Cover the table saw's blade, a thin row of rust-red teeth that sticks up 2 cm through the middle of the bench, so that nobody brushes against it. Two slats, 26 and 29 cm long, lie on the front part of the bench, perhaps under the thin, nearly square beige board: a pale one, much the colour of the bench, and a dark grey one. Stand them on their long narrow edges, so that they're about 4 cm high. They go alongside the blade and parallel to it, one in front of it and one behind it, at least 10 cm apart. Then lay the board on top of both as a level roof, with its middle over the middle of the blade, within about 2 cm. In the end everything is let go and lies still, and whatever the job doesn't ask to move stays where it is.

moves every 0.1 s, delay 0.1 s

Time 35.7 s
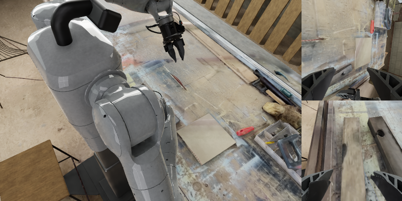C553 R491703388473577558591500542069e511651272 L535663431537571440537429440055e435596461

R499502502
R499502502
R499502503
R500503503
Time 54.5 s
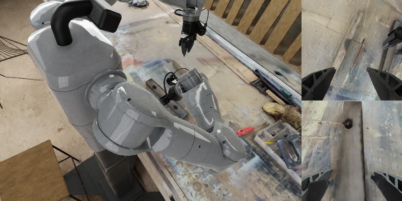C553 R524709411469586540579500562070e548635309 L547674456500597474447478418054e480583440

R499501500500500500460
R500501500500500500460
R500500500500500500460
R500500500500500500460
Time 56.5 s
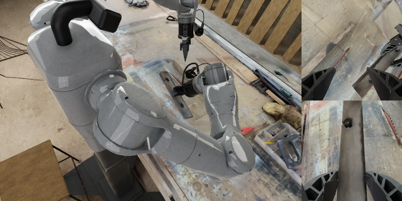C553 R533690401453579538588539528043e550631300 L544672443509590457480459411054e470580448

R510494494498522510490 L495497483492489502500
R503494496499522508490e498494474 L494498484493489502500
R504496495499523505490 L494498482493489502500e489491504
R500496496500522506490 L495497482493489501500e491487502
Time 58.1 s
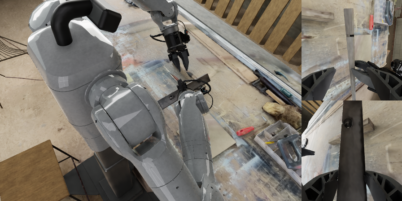C553 R539682401510562578538570439043e530640272 L539667418537571440536430439054e454571454

R497497501 L497500498
R500498501
R500498501
R500498501
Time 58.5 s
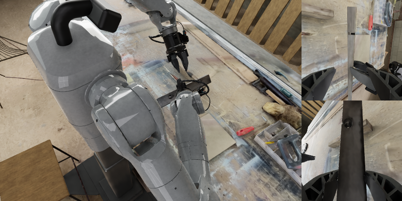C553 R538682401511562578537570439043e529641272 L538667418537571440537429440054e453571454

R500498501
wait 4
L504508493500500500494
L508516487500500500494
L511524479
L513526477
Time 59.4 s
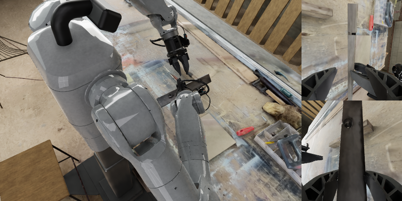C553 R538682402511561578537570440043e529641272 L540671415537571440537429440049e456573453

L511525477
L510523480e512523499
L508517485e506520501
L506510489
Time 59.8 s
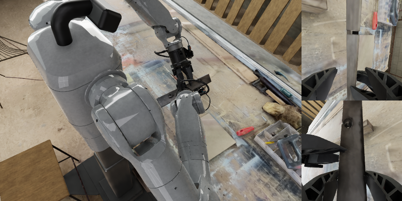C553 R538682402511561578537570440043e529641272 L545681406537571440537429440049e463580452

L503505495500500500460
L501503497500500500460
L501501498500500500465
L500501498500501500484
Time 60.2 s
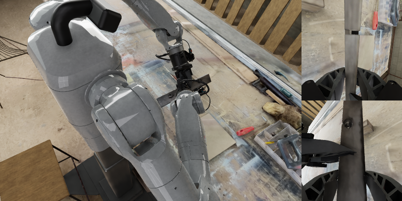C553 R538682402511561578537570440043e529641272 L546682405537571440538429440017e464582452

L500501498500501500484
L500501498500501500484
hold
hold
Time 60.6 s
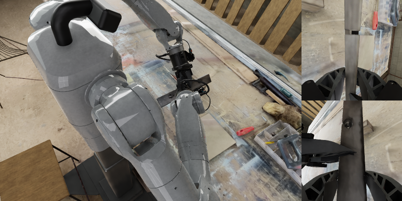C553 R538682402511561578537570440043e529641272 L546682405537571440537429440017e464582452

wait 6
R500500500500500500529
R500500500500500500529
R500500500500500500525
R501502499500501501506
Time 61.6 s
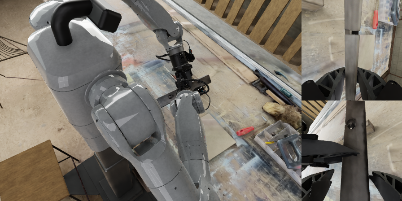C553 R538681402510561579538571440068e529641272 L546682405537571440537429440017e464582452

R501502499
R501502498
R501502499
hold
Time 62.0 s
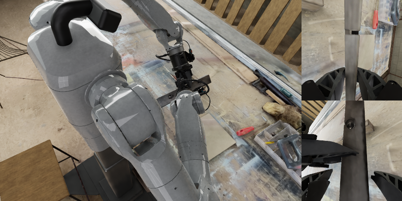C553 R538681402510561579537571440071e529641272 L546682405537571440537429440017e464582452

hold
R498491488500500500507
R497483477500500500507
R499479469499497498460 L498501503503505501490
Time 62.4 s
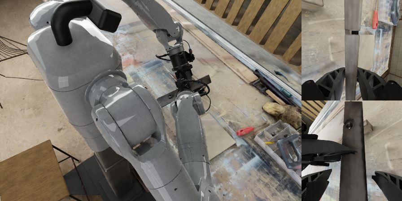C553 R538679399510561579536571440075e529638269 L546682405537571440537429440017e464582452

R501481464498494496460 L497502506505510501490
R507489465496489493460 L497503510508515501490e510502495
R511497467494485492460 L496504512510518502490e513502492
R517504470493483491468 L497504511509519503490
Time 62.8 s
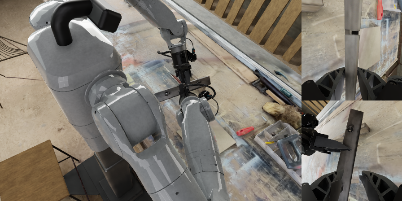C553 R539673386504562578548567443023e533621258 L543684407524577441527436428017e467582450

R522509472493481489485 L496505511510520503490
R524510474493481489500 L496506512511520502490
R524510475493482489500e502490498 L496505511510520501490
R524509475494481489500 L495505512510520499490
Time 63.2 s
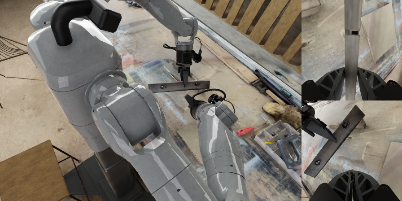C553 R547676374492571570574552457000e536609255 L541686413502587451501450413017e475582444

R523510475494481490500 L493505512510520498490e516487483
R524510475493481490500 L493504511511521498490e516483481
R522509476493481490500 L492505516513521498490
R521508477494482490500 L492505514511521497490
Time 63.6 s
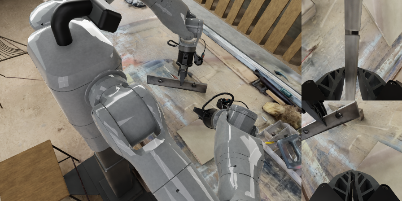C553 R555681363483578560591536478000e537608256 L538688418491594466472465410017e481578439

R521509477494481490500 L490504512510521497490
R521509476494481490500 L490504511509521495490
R522508477494481490500 L489504512509521494490
R521508477494481490500 L488505513509521494490
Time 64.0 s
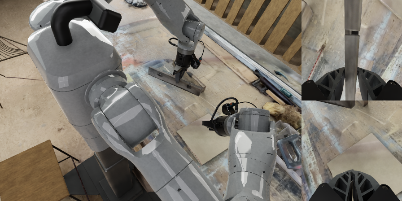C553 R562684354480585548597523501000e538609258 L535690422490598481447478418017e482574437

R521508478494481490500 L489504513508521493490
R521508478494481490500 L489506512507520493490
R520508478495481491500 L489508512507518494490
R519508479495481491500 L490515509505514496490
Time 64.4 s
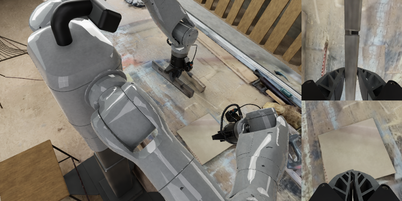C553 R570688344481592535596509528000e540609260 L531693427496600495423494437017e480570436

R519508479494482491500 L492520506504510497490
R515507483495485492500 L494525503502505498490
R513506486497488494500 L495527500e502521507
R506503492498494497500 L498522501e502520506
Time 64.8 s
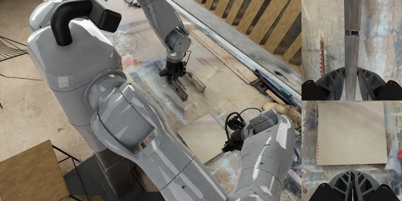C553 R577691336486596524586501550000e541609261 L529700429500600500415500447017e480572437

R502501497 L499516500
L500509501
L500506500
L500503500
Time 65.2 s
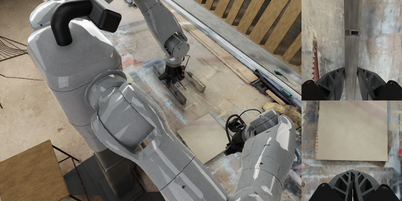C553 R578691335486597522585500553000e542609261 L528706430500600500416500446017e481577438

L500502500
L500502500
L500502500
L500502500
L500502500
L500502500
L500502500
L500501500500501500532
L500500500500501500532
L499500500500500500525
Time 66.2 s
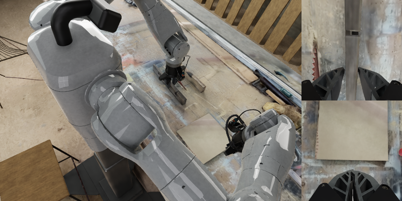C553 R578691335486597522585500553000e542609261 L529706429500600500415500447032e481577438

L499500500500500500506
L499487500
L499474500
L504466495500500499522
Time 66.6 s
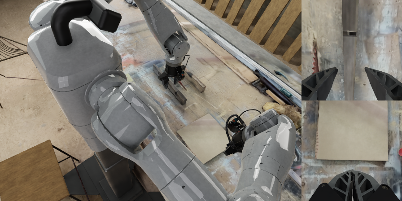C553 R578691335486597522585500553000e542609261 L528703429500600500415500447047e480575438

L507465488499500498522
L512473474496500498512e492490503
L516482466495500497500e497500503
L520493454493501496500
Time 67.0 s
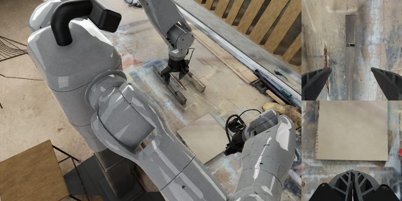C553 R578691335486597522585500553000e542609261 L532691422502600497415500447069e478569438

L521500448493501496500
L522502446493501496500
L522502448493501496500e511523497
R500500500500501500500 L521502450493500496500e511525498
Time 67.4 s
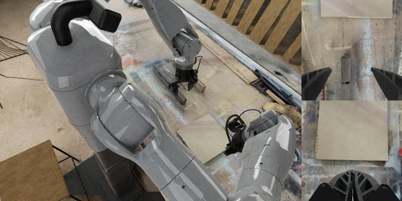C553 R578691335486597522585500553000e542609261 L542691400508599487415501448069e483574435

L521502449492500496500
L517502458494500497500
L515502466496500498500
L508501482
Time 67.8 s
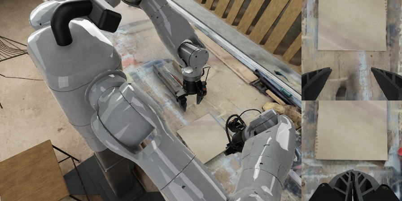C553 R579691335487597522585500552000e541609261 L550692383513597479415500448069e487581433

L502500494e500508502
Le497506505
hold
hold
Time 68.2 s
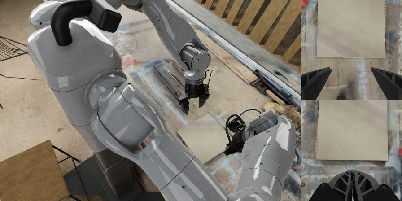C553 R578691335487597522585500552000e541609261 L550691381513597478415500448069e488584432

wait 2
R500509500 L500509500
R500518500 L500519499
R498528500 L501528497
R497533501 L501532496
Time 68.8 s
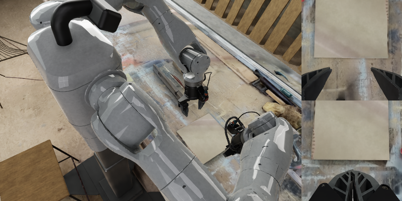C553 R579696335488597522586499552000e542610261 L550696381513597478415500448069e488587432

R497531500 L501530497e503526497
R497527500 L500527498e501525498
R498520500 L500519497
R497514500 L501512498
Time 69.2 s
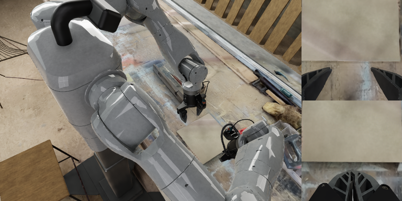C553 R579707335487597522586499552000e542615264 L550707380513597478415500448069e490595430

R499509500 L502507499
R499506501 L501505500
R499504501 L501504500
R499504501 L501503499
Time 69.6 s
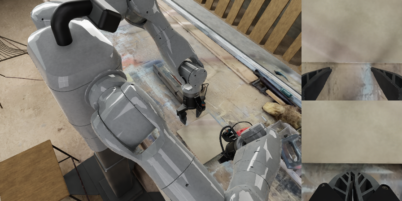C553 R579710335487597522586500552000e542617264 L550710380513597478415499448069e490598429

R499503500 L501502499
R499502500
R499502500
R499502500
R499502500
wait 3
R498501501 L501500498
R498500502 L502499496
R497499504 L504499493
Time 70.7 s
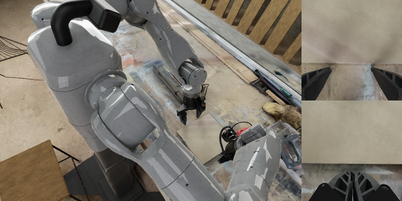C553 R579710335487597522585500552000e542617265 L551710380513597478415500448069e491598429

R496499505 L505499491
R496499506 L506499490
R496500505 L506498490499500499500
R496499506501499501500 L505496489498500499500
